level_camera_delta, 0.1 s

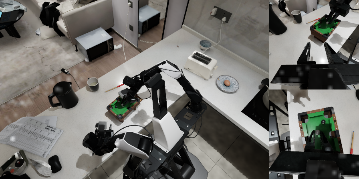R -76 1008 606, -56 74 -37, -54 0 84, 16. L -169 965 427, 5 41 91, 100 -1 -5, 42. Camera 1154, 0 81 58, 100 0 0

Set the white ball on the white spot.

R500509503501500500485 L500500500500500500499
